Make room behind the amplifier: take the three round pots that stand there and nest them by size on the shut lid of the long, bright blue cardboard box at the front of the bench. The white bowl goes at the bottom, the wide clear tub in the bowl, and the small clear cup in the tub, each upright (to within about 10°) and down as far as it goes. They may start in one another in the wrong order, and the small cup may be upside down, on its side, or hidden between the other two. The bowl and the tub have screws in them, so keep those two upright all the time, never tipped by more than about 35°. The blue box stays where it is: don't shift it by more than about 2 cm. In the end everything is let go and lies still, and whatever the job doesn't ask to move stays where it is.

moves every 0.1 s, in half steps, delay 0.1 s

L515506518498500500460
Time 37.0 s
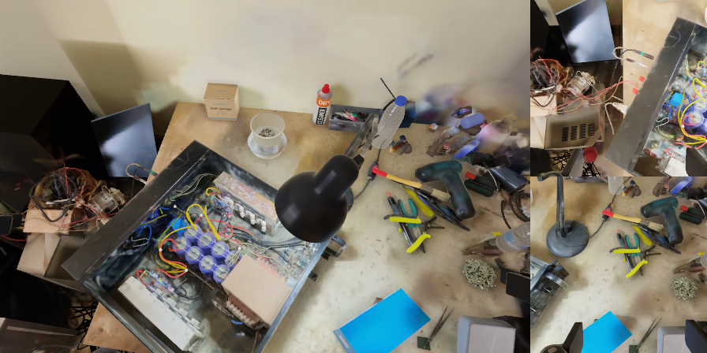C557 R595609277505588548599500489087 L391613301504589546599502488088

L530512533498500498460
L558522567496500499460
L581530594493500497490
L604538620491500497460
L621542638491500497464
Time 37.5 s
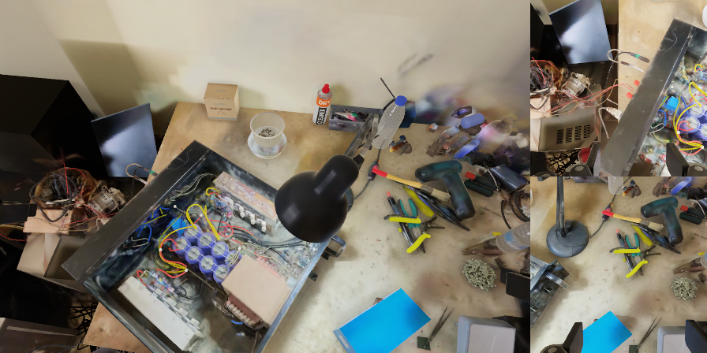C557 R595609277505588548599500489087 L397615308505589544599501488054

L631546648489500498477
L638548653489500498477
L640550655489502498486
L642550656489502498500
L642550656489502498500
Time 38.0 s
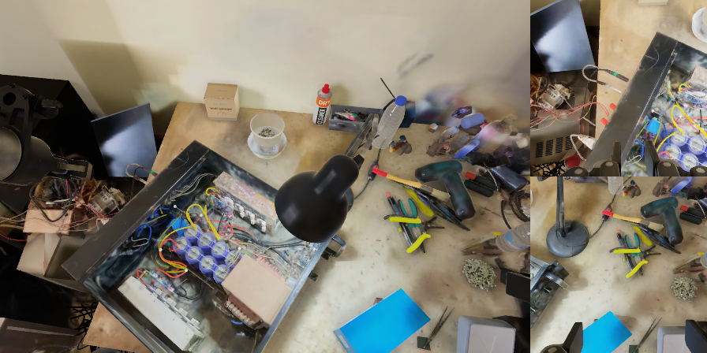C557 R595609277505588548599500489087 L415622329506592539599498488024

L642552656489500496500
L640552657489500496500
L640552657489500496500
L640552657489500496500
L642552656489500496500
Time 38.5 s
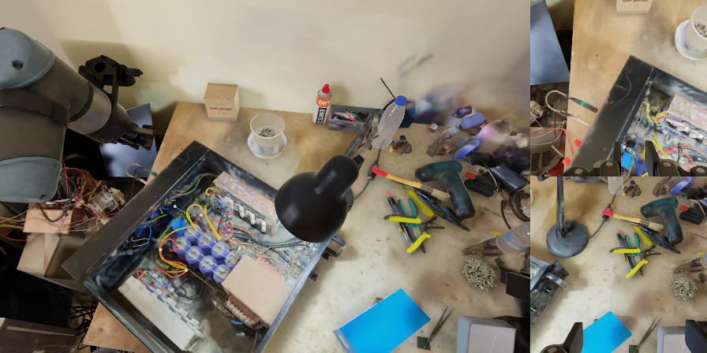C557 R595609277505588548599500489087 L436630353508594534599496487024

L644552654487500496500
L644552652487500496500
L645552650485502496500
L645552650485502496500
L645558648485502496500
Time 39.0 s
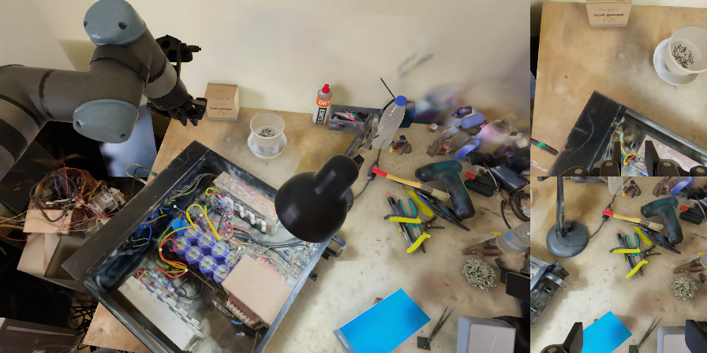C557 R595609277505588548599500489087 L457637376510596527599493487024

L643564646485500496500
L629586640487500496500
L617608636489500498500
L592626620493500497500
L573636605
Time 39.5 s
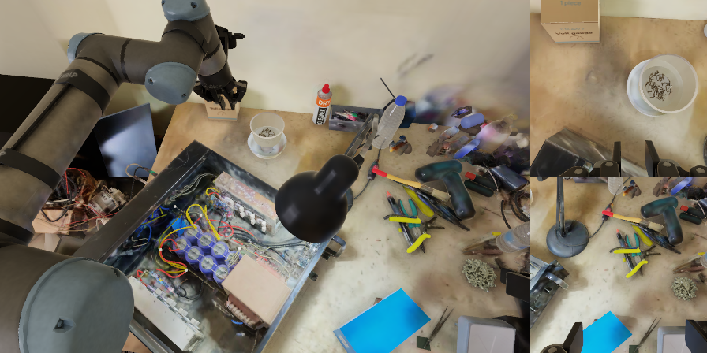C557 R595609277505588548599500489087 L477648398512597521599490488024

L550622581
L535604563
L524570543
L515544526
L509524515
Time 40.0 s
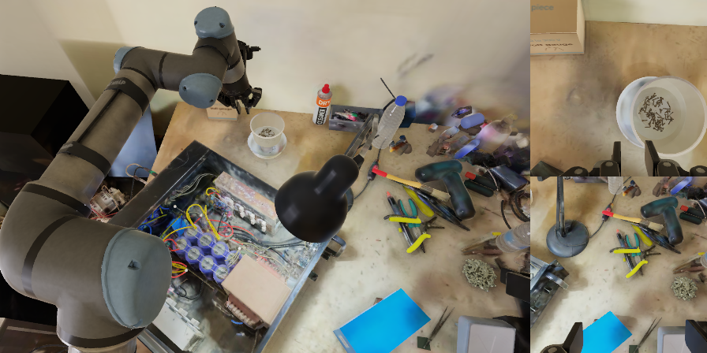C557 R595609277505588548599500489087 L485664410513597519599490488024

L505512507
L503506504
L502502502
hold
hold
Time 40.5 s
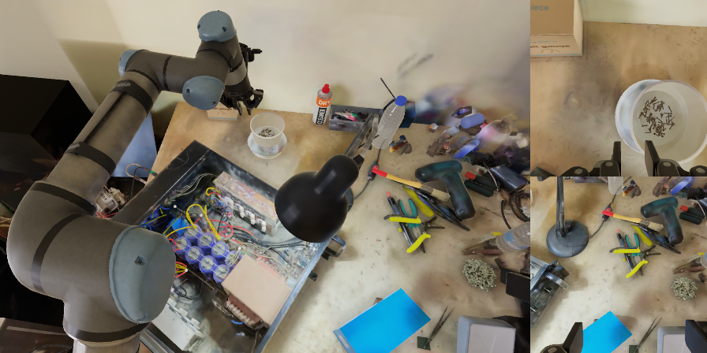C557 R595609277505588548599500489087 L485667411513597519599489488024

hold
L503520504
L505540507
L511572514502500502500
L513602518
L514608520
L514606520
L511590516
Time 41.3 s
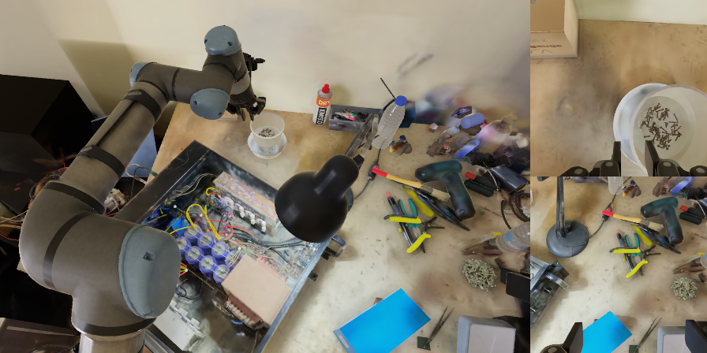C557 R595609277505588548599500489087 L487677414513597521599490488024

L508576513
L505554507
L503536504
L500520502
L500512500
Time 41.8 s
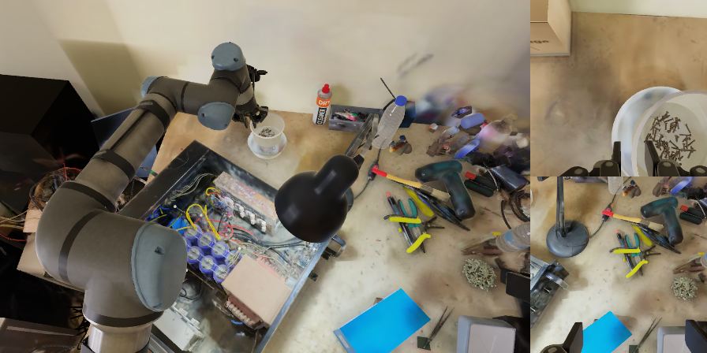C557 R595609277505588548599500489087 L489687416512597521599490488024

L498508498
L498504498
hold
hold
hold
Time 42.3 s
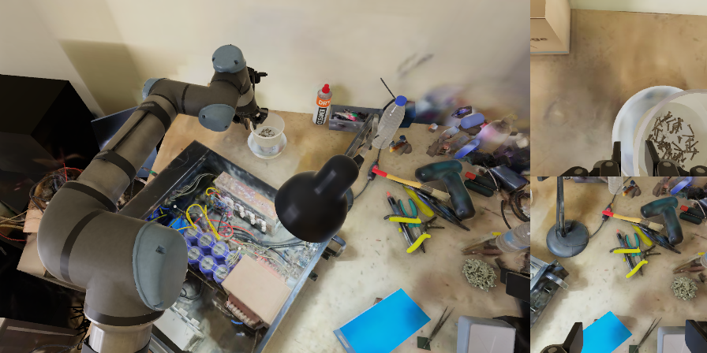C557 R595609277505588548599500489087 L489688416512597520599490488024

hold
hold
L500496502
L500496502
L500496502
L500496502
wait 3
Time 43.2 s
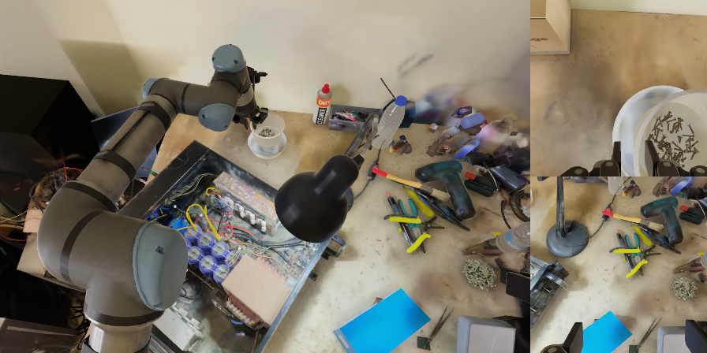C557 R595609277505588548599500489087 L489688416512597520599490488024

L502502500502500500476
L504502497502500500476
L504502497502500500476
L504502497
L504500497500500500488
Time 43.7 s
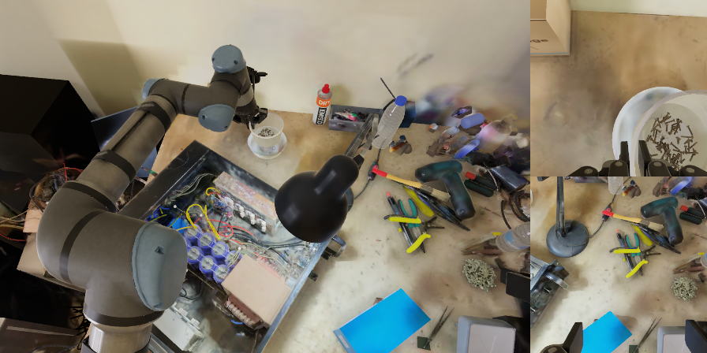C557 R595609277505588548599500489087 L489688416512597521599490488009

L504502497500500500495
L502502498498500500495
L502502498498500500495
hold
hold
hold
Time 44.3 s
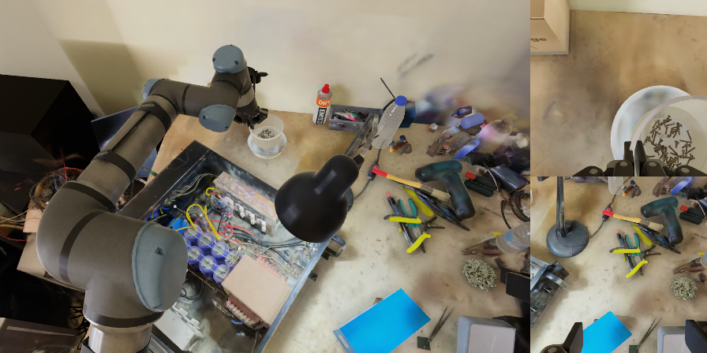C557 R595609277505588548599500489087 L489688416512597521599490488006

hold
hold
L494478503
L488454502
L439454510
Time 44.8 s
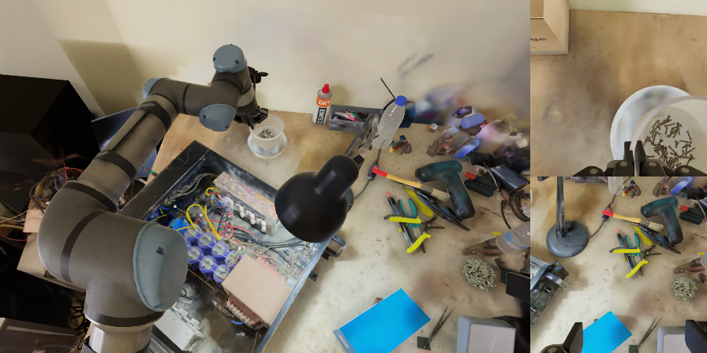C557 R595609277505588548599500489087 L489687416512597520599490488006

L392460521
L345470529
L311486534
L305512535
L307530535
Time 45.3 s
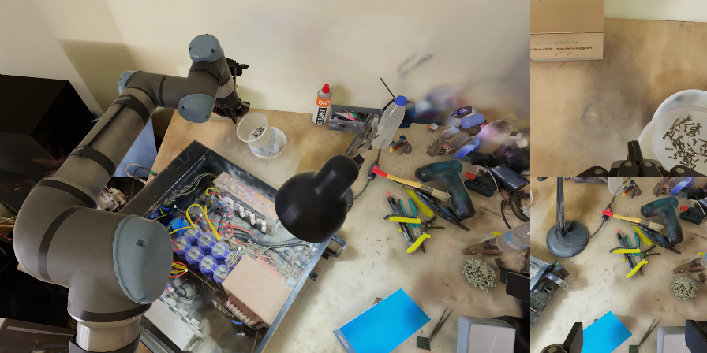C557 R595609277505588548599500489087 L473683419512597520599490488000

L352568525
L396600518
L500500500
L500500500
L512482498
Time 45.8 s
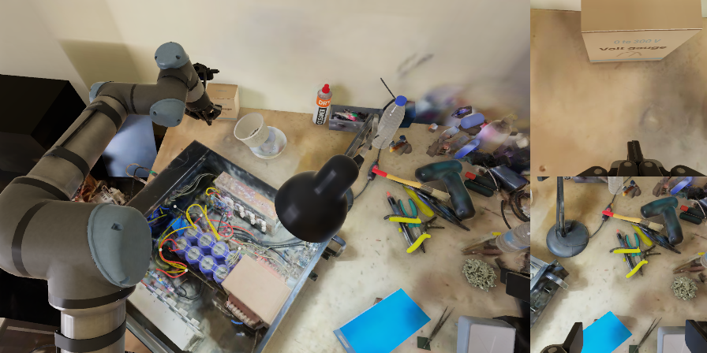C557 R595609277505588548599500489087 L454691423512597521599490488001

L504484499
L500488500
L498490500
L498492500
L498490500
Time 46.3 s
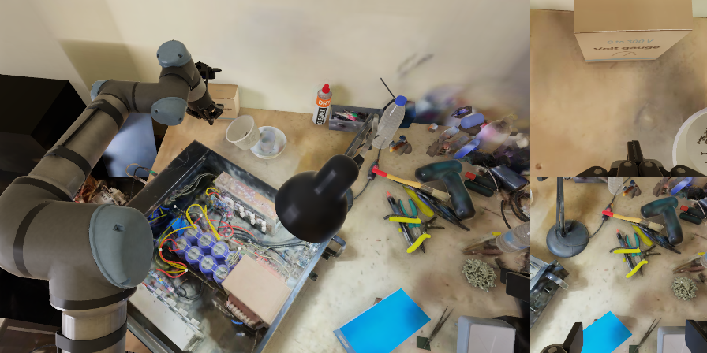C557 R595609277505588548599500489087 L455690422512597520599490488001

L498492500
L500494500
hold
hold
hold
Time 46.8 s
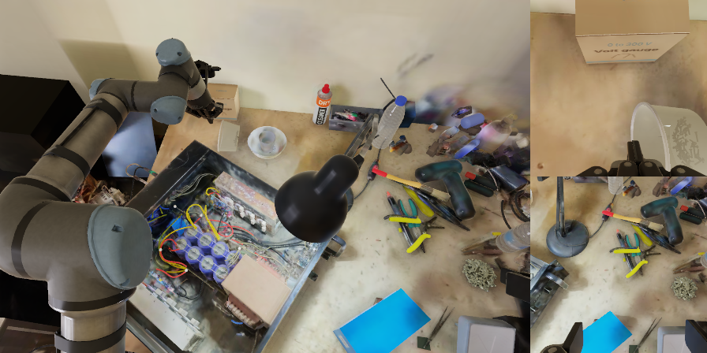C557 R595609277505588548599500489087 L455688422512597521599490488001

hold
L492500501494494491524
L487496504489490484524
L475492506478480467524
L467488512470472454524
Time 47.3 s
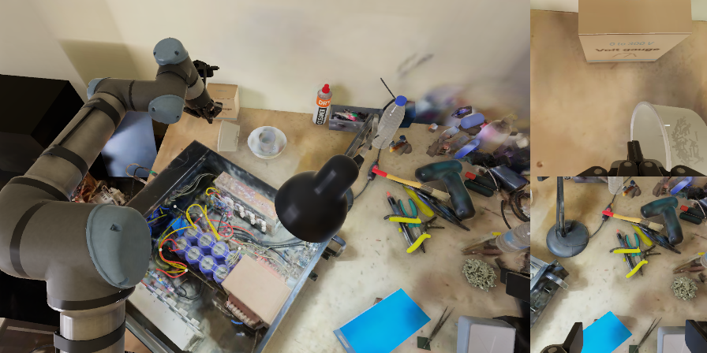C557 R595609277505588548599500489087 L454688422515597519599487490007

L471490511464464441512
L478490512458458434500
L488492510455454429500
L493494509453452427500
L498494511453452425500
